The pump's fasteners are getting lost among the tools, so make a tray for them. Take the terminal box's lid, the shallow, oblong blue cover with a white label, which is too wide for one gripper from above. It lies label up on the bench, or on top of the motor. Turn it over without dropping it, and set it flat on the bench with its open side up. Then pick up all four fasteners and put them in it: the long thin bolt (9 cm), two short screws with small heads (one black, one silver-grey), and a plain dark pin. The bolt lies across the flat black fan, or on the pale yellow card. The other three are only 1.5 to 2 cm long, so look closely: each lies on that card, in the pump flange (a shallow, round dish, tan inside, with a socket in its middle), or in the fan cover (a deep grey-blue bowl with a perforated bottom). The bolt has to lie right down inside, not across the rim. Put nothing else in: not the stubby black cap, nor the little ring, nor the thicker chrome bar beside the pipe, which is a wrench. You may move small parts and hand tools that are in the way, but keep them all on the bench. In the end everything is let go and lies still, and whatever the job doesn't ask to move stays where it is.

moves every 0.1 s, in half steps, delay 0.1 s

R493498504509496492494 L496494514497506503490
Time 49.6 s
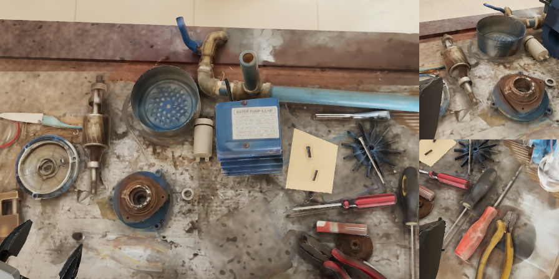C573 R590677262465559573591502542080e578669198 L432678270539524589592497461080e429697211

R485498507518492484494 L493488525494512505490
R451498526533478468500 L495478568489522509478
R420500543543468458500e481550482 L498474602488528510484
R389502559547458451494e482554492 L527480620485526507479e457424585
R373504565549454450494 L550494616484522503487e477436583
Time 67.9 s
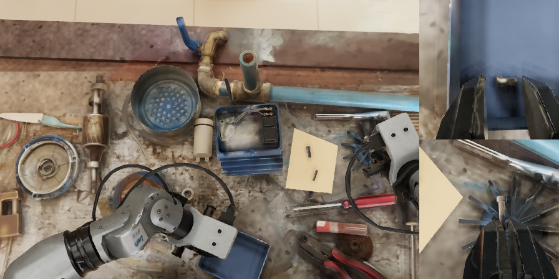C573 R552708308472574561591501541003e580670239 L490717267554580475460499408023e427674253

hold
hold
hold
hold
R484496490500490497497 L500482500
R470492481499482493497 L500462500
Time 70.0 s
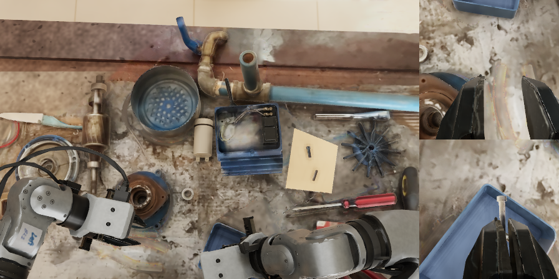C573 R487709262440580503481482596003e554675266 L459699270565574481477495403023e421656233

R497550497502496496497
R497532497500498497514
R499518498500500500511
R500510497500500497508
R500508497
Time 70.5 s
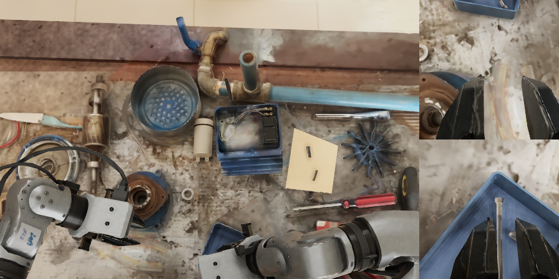C573 R487715262442581504479481596013e554676266 L458699270565574481478494403023e421656233

R500508494
R500508494
R500506494
R500506497
R502504499
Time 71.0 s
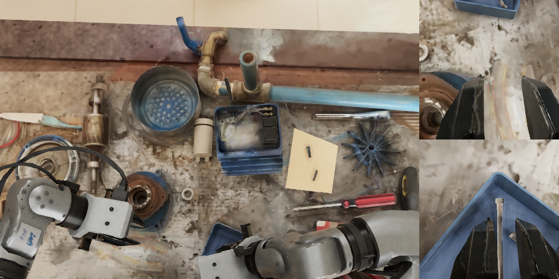C573 R487716262443582504479481596014e553676266 L458699270565574481478494403023e421656233

hold
hold
hold
hold
R500480500
R500460500
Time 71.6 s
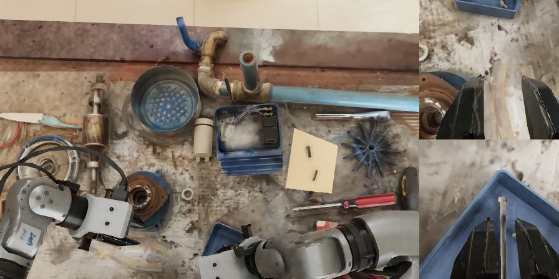C573 R487716262443582503479482596014e554676265 L458699270565574481478494403023e421656233

R520448514490512506500
R541448528476526512500
R575454556471540512508
R593456570472542511508
R610466587483542504505
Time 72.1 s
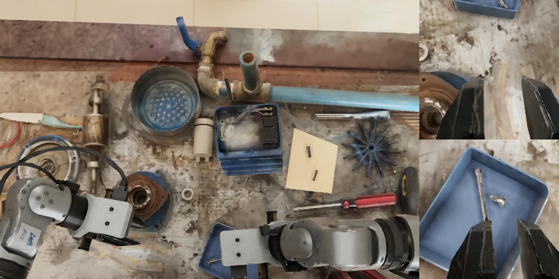C573 R497708268441581503497494600018e564671261 L458699270565574481478494403023e421656233

R611472594492540499500
R612486599498536491508
R613496603499534487508
R604514595500528484505
R594524588500524484500
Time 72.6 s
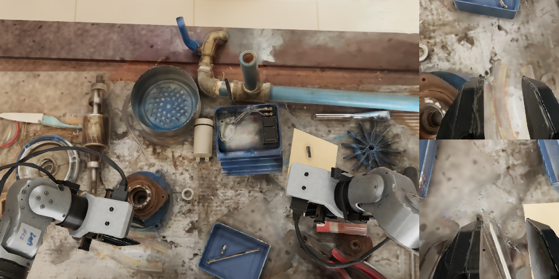C573 R522706287447584513526502597028e575665250 L458699270565574481478494403023e421656233

R561528561499516487500
R534528539499510493500
R513516521502504496500
R506504513
R504498507
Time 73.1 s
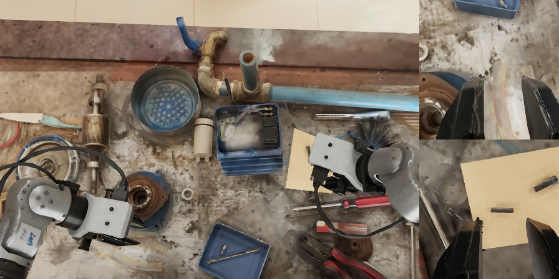C573 R531711297454587515534502594028e574666251 L458699270565574481478494403023e421656233

R502496506
R502494506
R502494506
R502494506
R501496504
R501496504
R500496503
R500496503
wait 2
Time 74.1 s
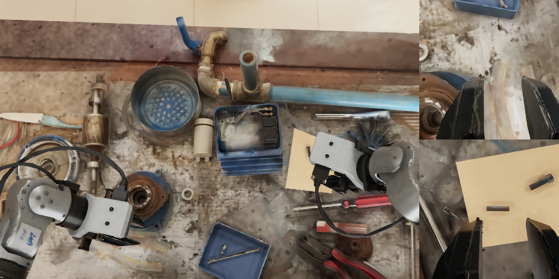C573 R532711297454587516535501594028e574666251 L458699270565574481478494403023e421656233

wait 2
R494512500498502501500
R487524498498504501500
R485536497
R485540497497504503500
R486534496
R489528496
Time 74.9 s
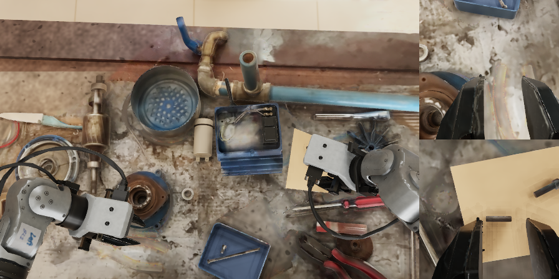C573 R530716298454587518536500593028e573668252 L458699270565574481478494403023e421656233

R493518495497500500471
R495514494497500500471
R499510493497500500484
R498508491
R498508491
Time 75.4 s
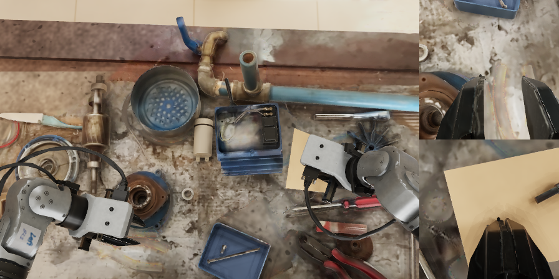C573 R529718299454587519537500593000e573670252 L458699270565574481478494403023e421656233

R499508490
R504486489
R509460489
R512446492
R503442497
R499464498
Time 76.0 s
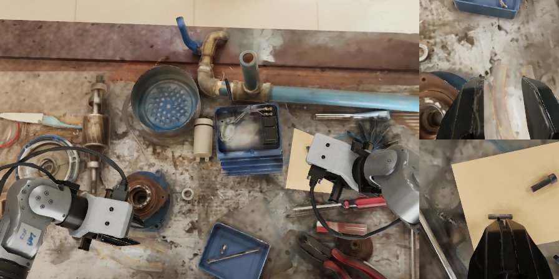C573 R531713297455587518538500593000e574667251 L458699270565574481478494403023e421656233

R497480500
R496490501
R497490503
R497490503
R497490503
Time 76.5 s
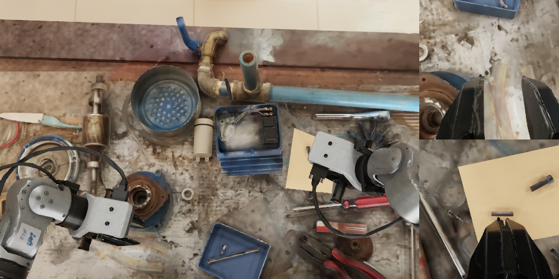C573 R531710297455587517538501593000e574665251 L458699270565574481478494403023e421656233

R497494503
R498496501
hold
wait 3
R498516501498502494528
R497532503495504488528
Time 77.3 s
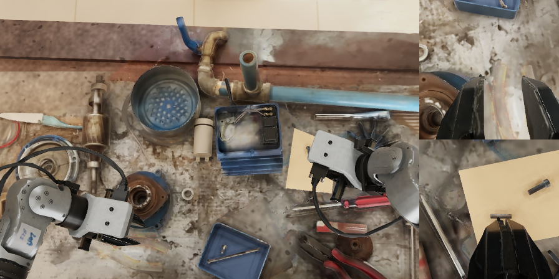C573 R531709297454587518537501593003e573665251 L458699270565574481478494403023e421656233

R494548502494504484520
R500554503493506480500
R503544503495504485500
R505534503498502491500
R507522502
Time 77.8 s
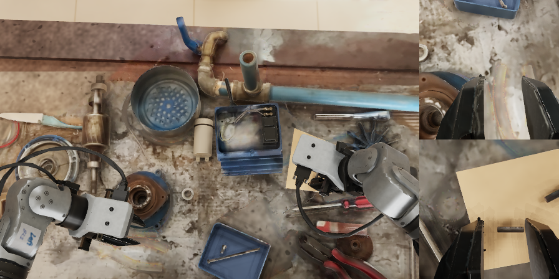C573 R528717297461591515539502592027e570668255 L458699270565574481478494403023e421656233

R503516500
R503510500
R503508500
R504506499
R504506499
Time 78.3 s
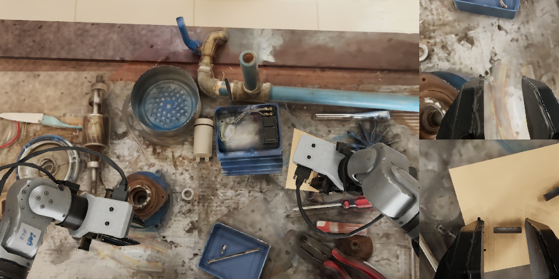C573 R529718297462591515539501592027e570668255 L458699270565574481478494403023e421656233

R502506499
R502504499
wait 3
R503500500
R506496500
R506500500
R507504502
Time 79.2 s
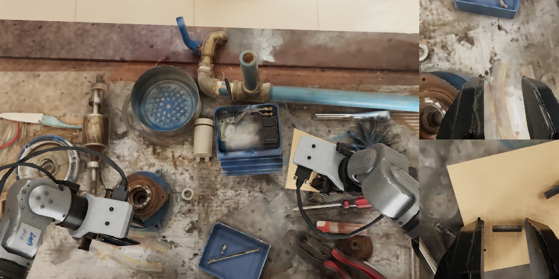C573 R529719297462591515539501592027e570669255 L458699270565574481478494403023e421656233

R505504503
R504502502
R503502500500502500473
R503502500500502500473
R503502497499502498482
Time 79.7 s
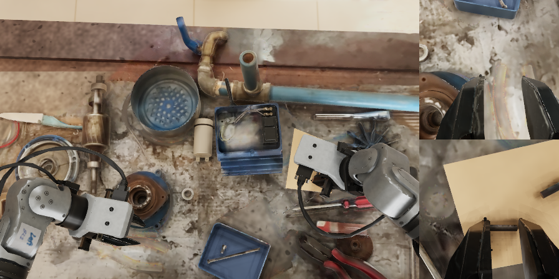C573 R529719298462591516539500592018e570668255 L458699270565574481478494403023e421656233

R503502497499502498482
R503502497497502500482
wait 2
R505480496
R507460496
R506446498
R493442501504494505490
R491460502505494503490
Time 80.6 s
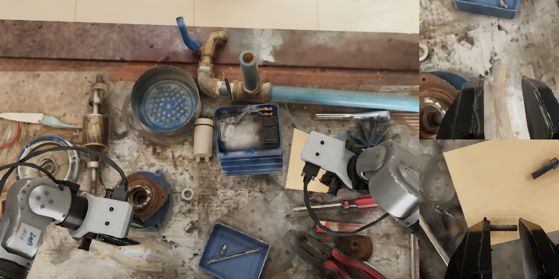C573 R533714297465593515542501591018e571666255 L458699270565574481478494403023e421656233

R491476502505496503490
R490486504504496505490
R490486506504496505490
R490488506505496503490
R490488506505496503490
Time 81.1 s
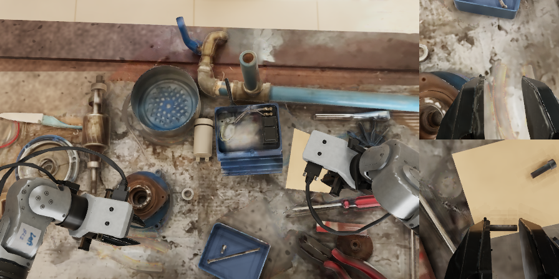C573 R533712296465592514541502591018e571664254 L458699270565574481478494403023e421656233

R491490505504496502490
R493492504
R497496503
hold
hold
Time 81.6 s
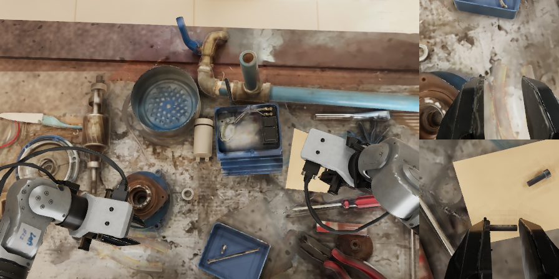C573 R531710297463592516540500592018e571663254 L458699270565574481478494403023e421656233

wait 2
R487494488498490501490
R473486478500478503490
R439484447497454508490
R413486421496436511490
R399490402495426515490
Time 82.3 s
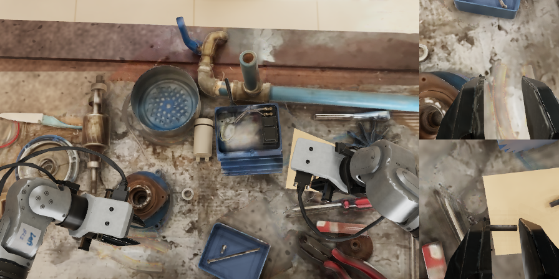C573 R524708292458590508524502597018e570663255 L458699270565574481478494403023e421656233

R396492395494422518490
R399498389494422518490
R400500385494422518490
R413510393496428514490e451538538
R423516402499434511490e442542537
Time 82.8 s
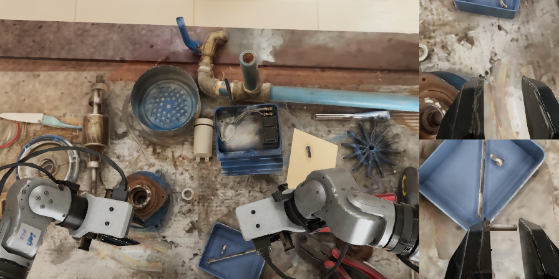C573 R501707269450584477465505594018e565666261 L458699270565574481478494403023e421656233

R451534437504454507490
R474548464504468505490
R494554484500486500490
R498548494500492500490
R503530500502500499514
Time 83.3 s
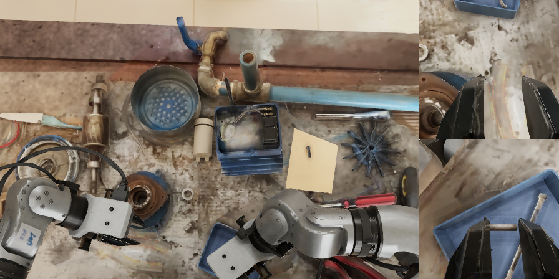C573 R492714257455581463440503580018e557673265 L458699270565574481478494403023e421656233

R502516499502500499510
R500506497500500500508
R502506496
R502504496
R502504496
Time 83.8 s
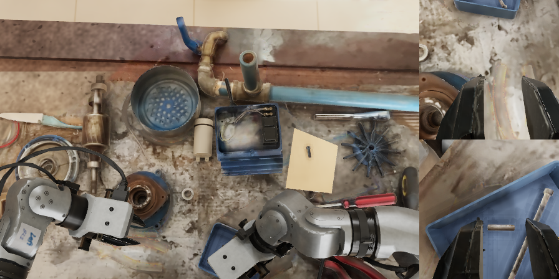C573 R492716257455582463439503580028e557675264 L458699270565574481478494403023e421656233

R500504497
hold
hold
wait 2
R500480500
R500462500
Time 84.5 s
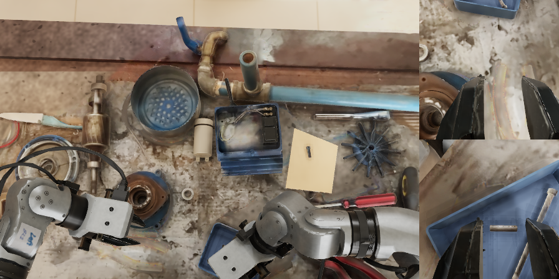C573 R492717257456582463439503579028e558675264 L458699270565574481478494403023e421656233

R515442514489510499500
R531434526476520500500
R560438560473534499500
R576444585479540500500
R586458605492544499500
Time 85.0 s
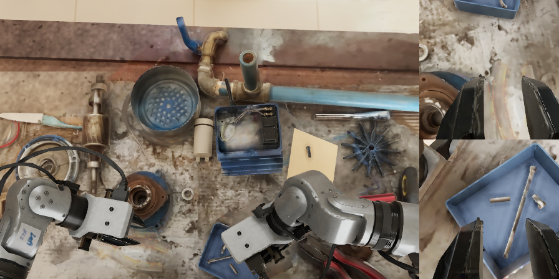C573 R500707264452579462451512586028e562670262 L458699270565574481478494403023e421656233

R587468610500542497500
R587484618513542494500
R587494625522542489500
R583506629526536488500
R580518632528532486500
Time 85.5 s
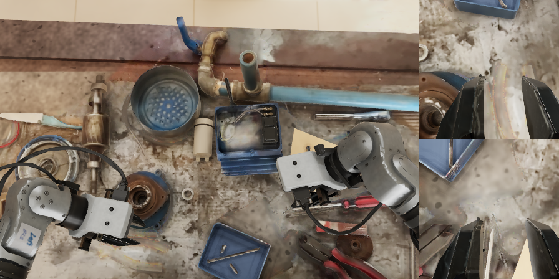C573 R518703288446582481480510598028e568666258 L458699270565574481478494403023e421656233

R563528609521522487500
R546532587515516490500
R529526555509510492500
R516522534505506493500
R509510519505502496500
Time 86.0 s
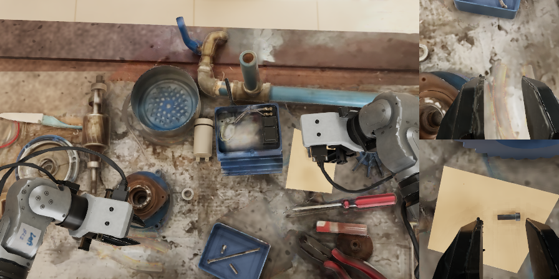C573 R528710306451587497494500600028e563668262 L458699270565574481478494403023e421656233

R504502510
R504492507
R501492504
R503492503
R503492503
R501492504
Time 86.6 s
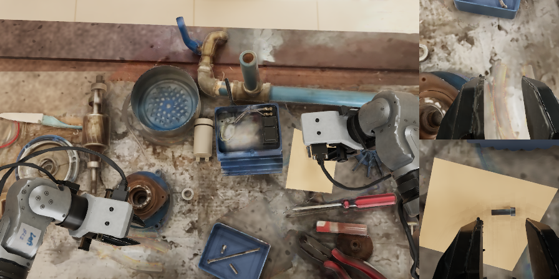C573 R529712307452588497494500600028e562669263 L458699270565574481478494403023e421656233

R500494503
hold
hold
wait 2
R496514501499500496500
R490528501498498494500
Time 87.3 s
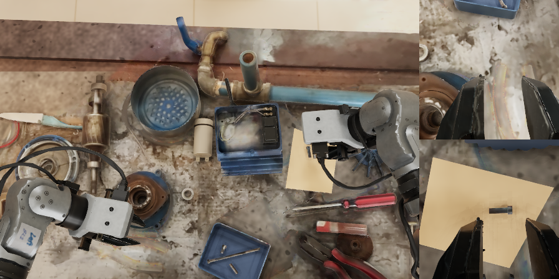C573 R529711308452588498494499600028e562669263 L458699270565574481478494403023e421656233

R487538501498498491500
R490540501498498491500
R496534498498498494500
R497530497
R500518497
